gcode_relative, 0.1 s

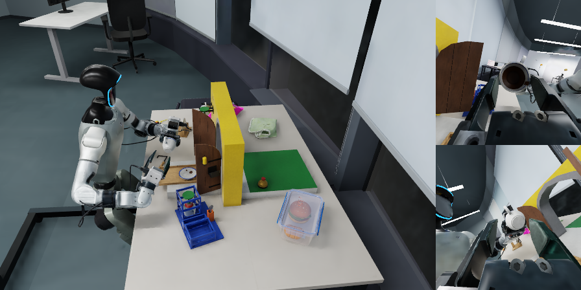R 232 -161 216, 40 74 55, 87 -10 -48, 49. L 258 -81 219, 3 -93 36, -96 6 26, 50. Camera 367 -1108 909, 6 82 -57, 100 -8 0

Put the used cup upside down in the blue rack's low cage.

T1 G91 G1 X0.0 Y0.0 Z0.0 A0.0 B0.0 C0.0 S49.7
T2 G91 G1 X0.1 Y-2.5 Z5.0 A-3.9 B0.9 C0.2 S8.4
